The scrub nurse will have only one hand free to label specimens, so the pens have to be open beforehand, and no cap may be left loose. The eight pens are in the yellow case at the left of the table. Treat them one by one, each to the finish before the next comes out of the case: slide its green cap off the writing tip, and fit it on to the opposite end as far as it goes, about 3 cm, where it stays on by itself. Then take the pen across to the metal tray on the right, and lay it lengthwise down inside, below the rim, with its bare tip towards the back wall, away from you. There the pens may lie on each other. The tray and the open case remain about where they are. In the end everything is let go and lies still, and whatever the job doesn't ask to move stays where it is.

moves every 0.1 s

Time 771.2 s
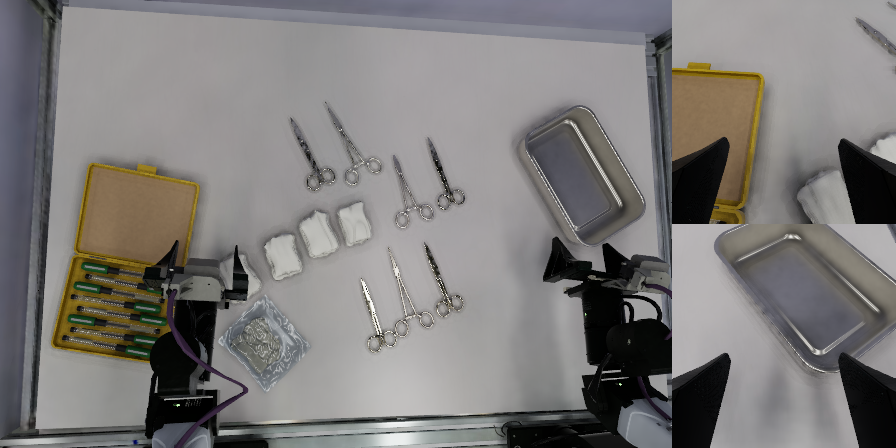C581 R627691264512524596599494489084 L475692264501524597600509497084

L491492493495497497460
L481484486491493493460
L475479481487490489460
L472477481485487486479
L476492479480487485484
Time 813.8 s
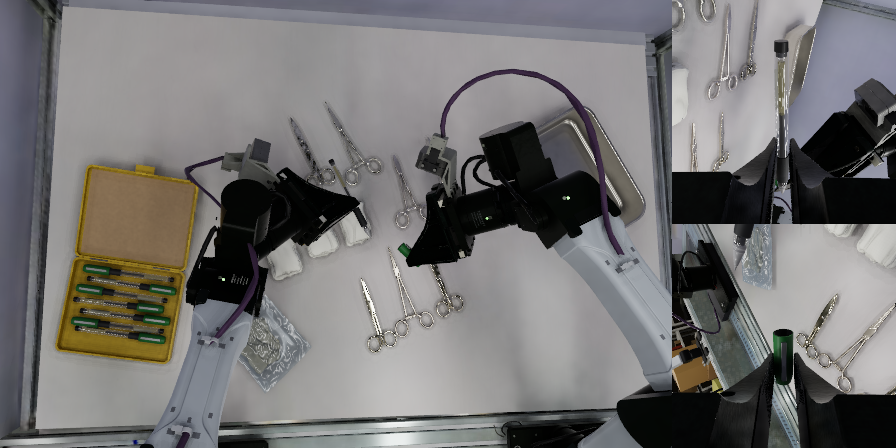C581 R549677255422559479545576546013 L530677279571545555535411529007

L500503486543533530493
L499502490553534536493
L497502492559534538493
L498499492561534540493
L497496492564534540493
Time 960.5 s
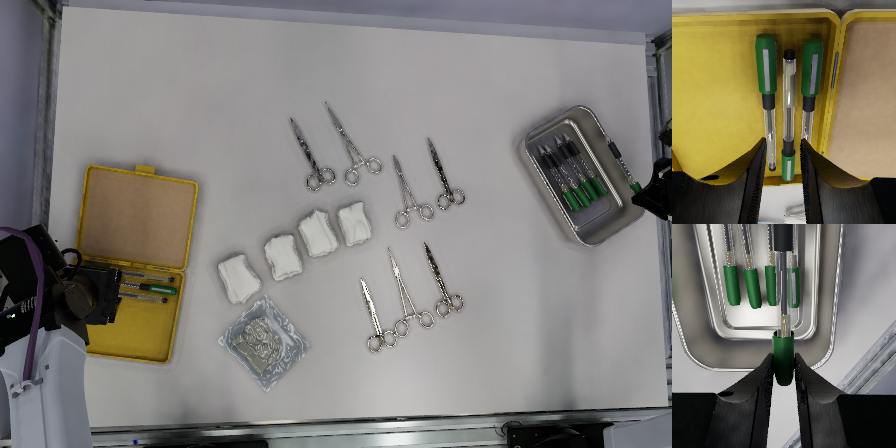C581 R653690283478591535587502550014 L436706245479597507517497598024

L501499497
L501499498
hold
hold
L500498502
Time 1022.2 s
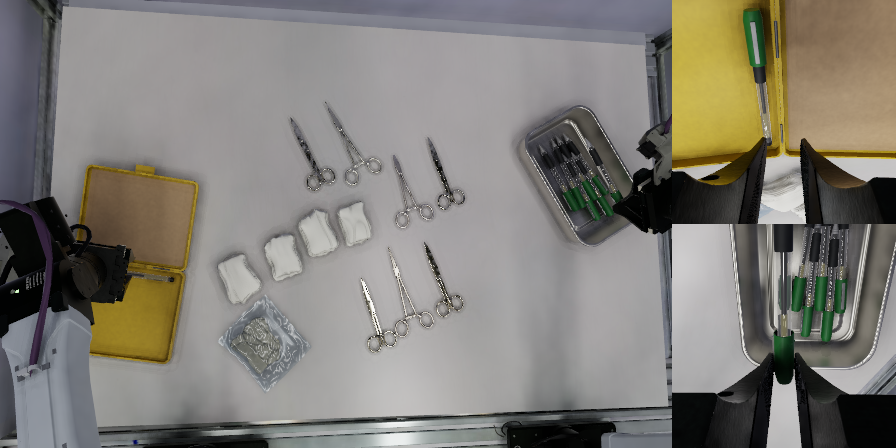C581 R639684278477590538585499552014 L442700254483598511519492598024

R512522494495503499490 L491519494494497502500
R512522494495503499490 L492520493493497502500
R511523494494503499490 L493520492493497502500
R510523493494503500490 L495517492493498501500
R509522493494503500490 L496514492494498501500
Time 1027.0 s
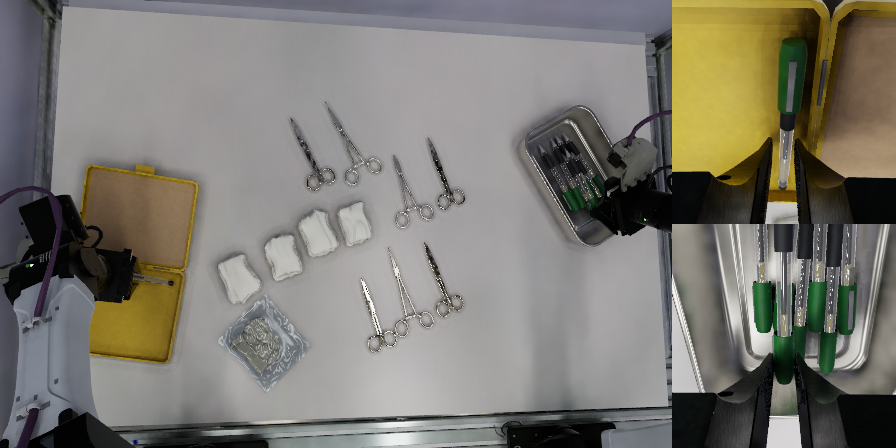C581 R643705278480591537587498550014 L440714249484599495516507598015

R499516495496500502490 L502506497
R500512496497500501490 L501506497
R500506498 L501506497
L502506497
L502506498
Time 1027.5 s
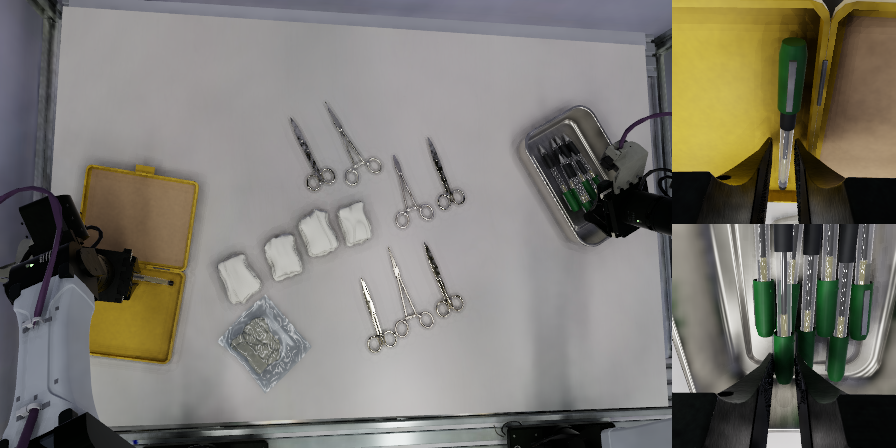C581 R643709277480592534587501550014 L440714249484599495516507598015

L501506498
R500499500500499500514 L501506498498500499484
R500499500500499500507 L502506498498500499484
R500499500500499500506 L501506496497500499491
L501505495497500500493
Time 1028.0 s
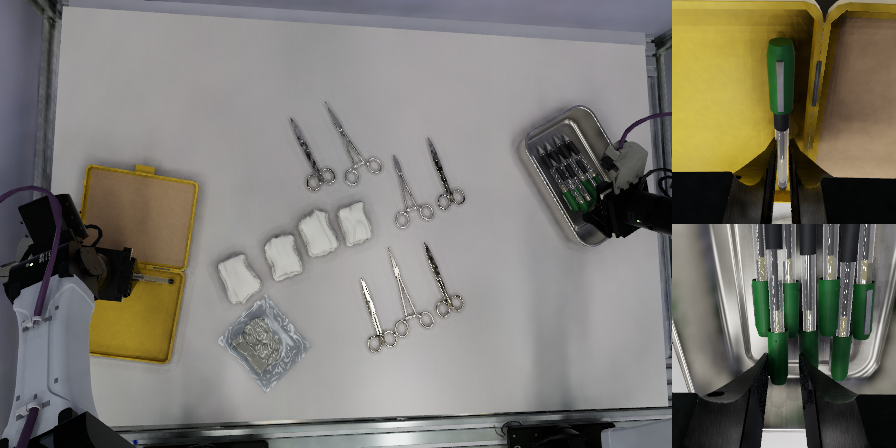C581 R644709277480592534586500550021 L440714250485599496516506599007

L501505495497500500493
L501505495497500500493
L501505495
R498487499 L501481495502500501493
R497474499 L501457495506500503493
R495468499 L501443496511500505493
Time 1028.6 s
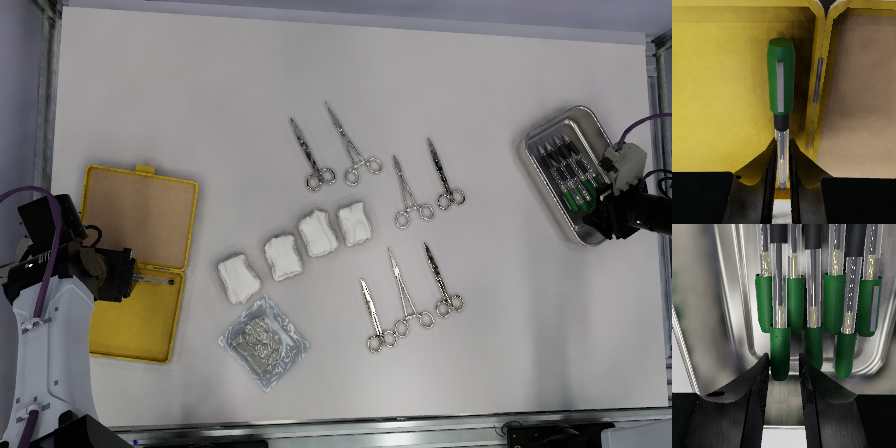C581 R643708276479592532586502550021 L441712250484599497516506599007

R493461502 L500431498516500507493
R491458502503500500500 L499431500519500508493
R492463501503501500500 L500451498514500506493
R486461501502501502500 L501472495502521507493
R480458500500501504500 L501488495492543510493
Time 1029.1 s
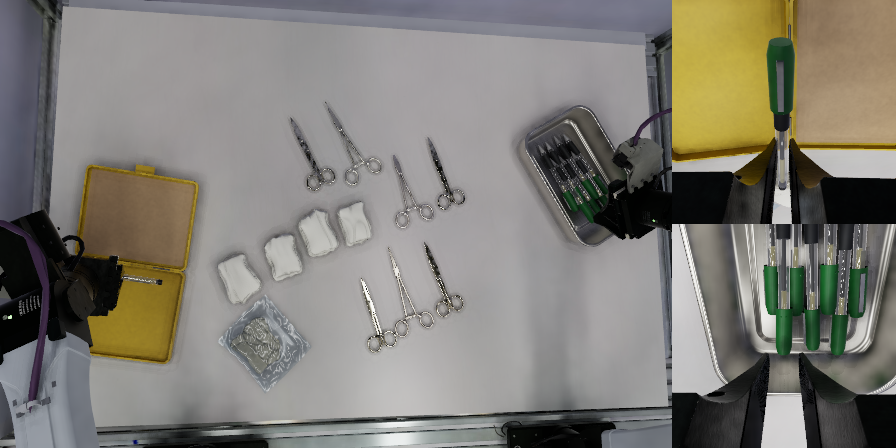C581 R643700276479592532587502550021 L440694250477596513523493597007

R472455499498500506515 L501493496486561514493
R467453497497500508515 L499491500485572516493
R462456493496500510511 L500488504485577517493
R460460489495500511500 L498487505485580517493
R457464487494500511500 L497487505485580518493
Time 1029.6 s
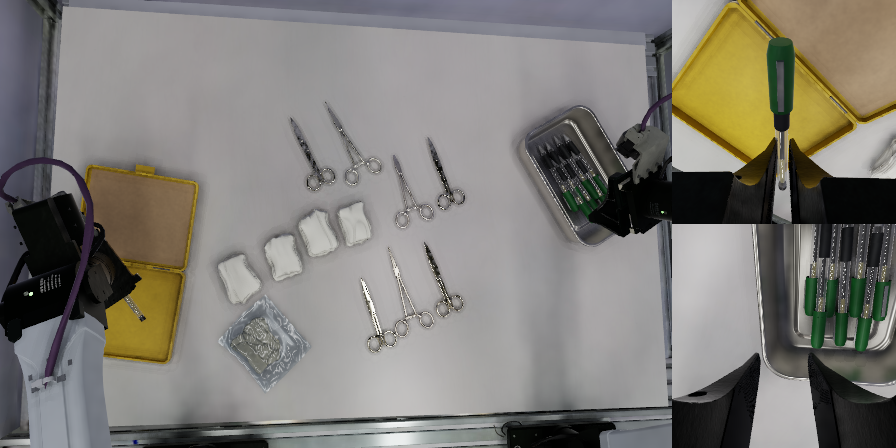C581 R633689275471592527585512551036 L441695248475596513586516549007

R456466487494500511500 L496488505485581518493
R454467488494499511500 L497488506484581518493
R454469488494499511500 L497489505484581517493
R454471488494499512500 L498490504484581517493
R454475488493499512500 L498491503484581517493
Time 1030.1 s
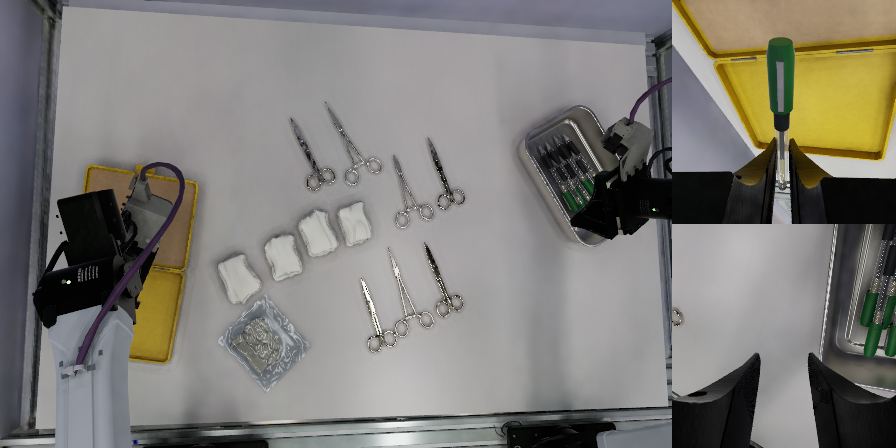C581 R619682272460590520582525552036 L440696247475596515585529456007

R454478487493499512500 L513485511493567511493
R455480488493499511500 L528479520502553505493
R464485490494499509500 L530478522506535500493
R464486491493499509500 L537481521509529496493
R463487491493499509500 L542484519509526493493
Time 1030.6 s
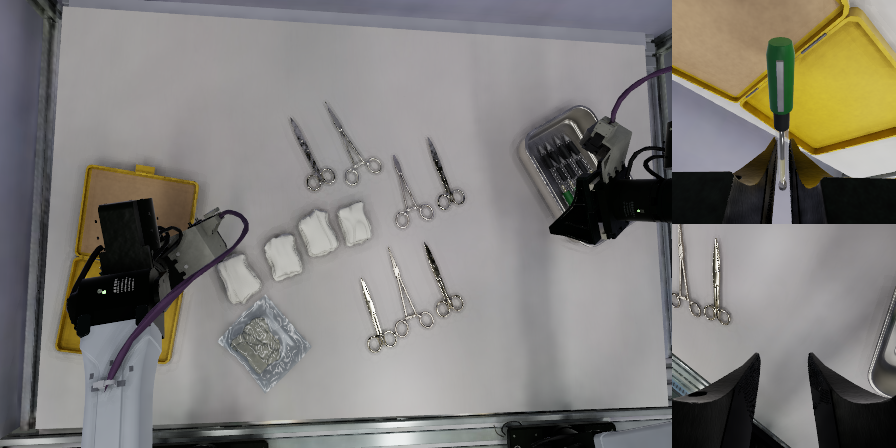C581 R607677269451586513578536552036 L447693250480596522547529416007

R469489493494499508500 L537485516509520493493
R464492491493498509500 L543484517511521492493
R462493491492498509500 L545484518512522490493
R469493493493498508500 L538485515511518492493
R464492492493497509500 L542483517513520490493
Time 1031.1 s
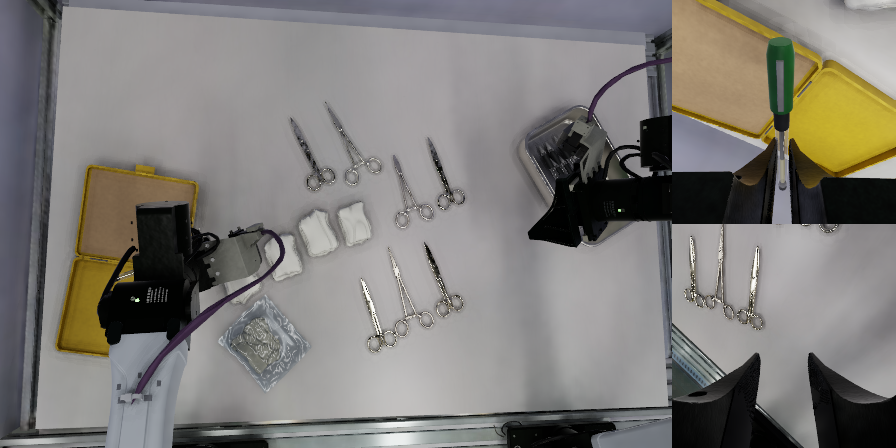C581 R597675267444583506573545552036 L459692255493595530528531409007

R462492491493497510500 L545483517514521490493
R457492490492497510500 L552482519516525489493
R452491489491496511500 L558480520518527488493
R451491489491496511500 L559479522519527487493
R452491489491496511500 L559479521520527487493
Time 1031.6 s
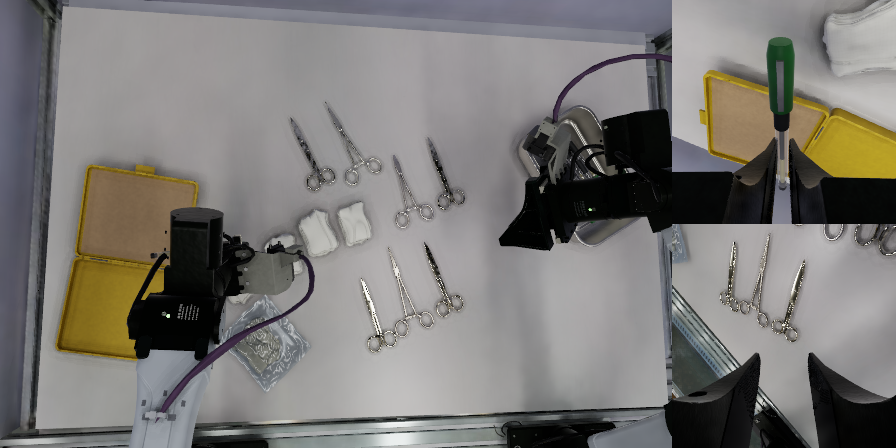C581 R584674264437577497565555552036 L474691260510591540507540408007

R454492488491497511500 L559478522522527487493
R453493489491497511500 L560477521523527487493
R453494489492497512500 L562474522524526487493
R453495491492496512500 L563471522525526487493
R464495495495497509500 L549472519521519488493
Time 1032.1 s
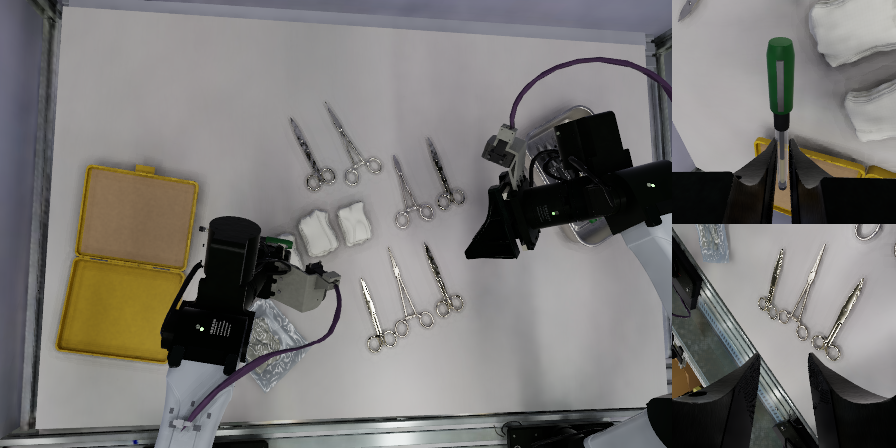C581 R570674259430570486557566549036 L492691266530582549486555417007

R465496495495497509500 L549471517522519488493
R464496495496498509500 L551470517523519488493
R468495497497498508500 L546471514521517489493
R465498495496497508500 L551470513522517488493
R464502494495497508500 L553468514523517488493
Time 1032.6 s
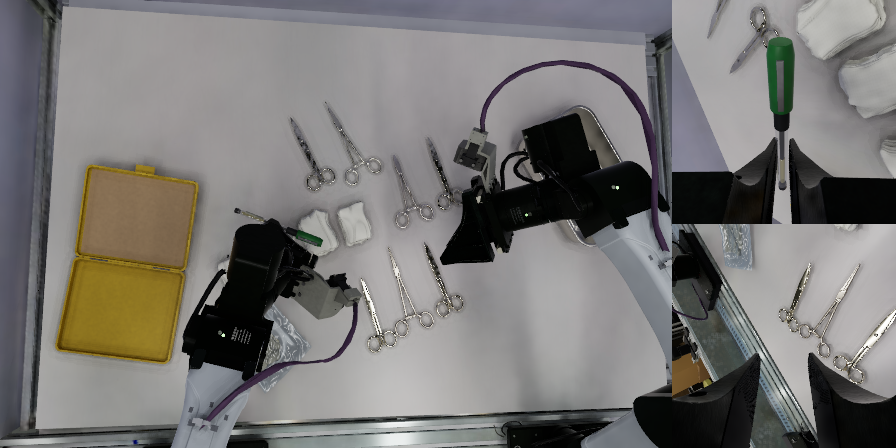C581 R561674257426565481551572548036 L504689270543571555477568430007

R469502495495498508500 L549470512521515489493
R467503494497498507500 L554471510522516489493
R469505494498499505500 L553473510522515489493
R470508493498499503500 L553476508521515489493
R477506493498500503500 L549476504519514490493
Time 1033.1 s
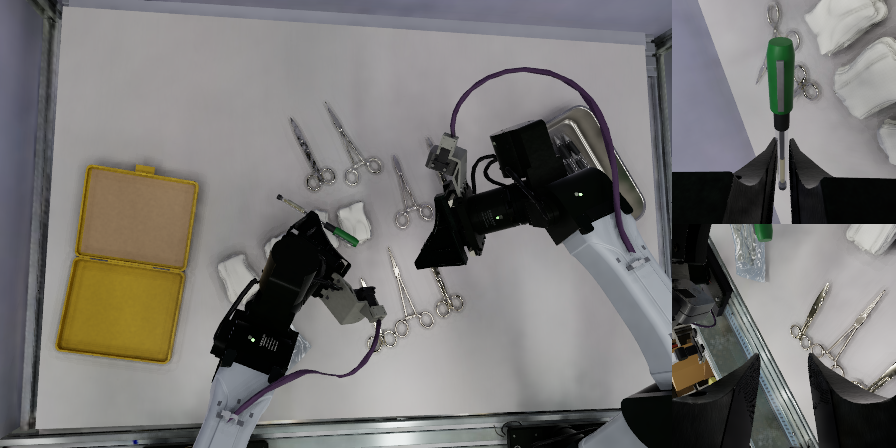C581 R552677255424561479547575547036 L519688272555559559471580447007

R484503496498500502500 L543473503517511490493
R491501498498500502500 L537472500516509490493
R493498498 L532475499514508491493
R493498498 L526478499512506492493
R493498498 L523479500511505493493
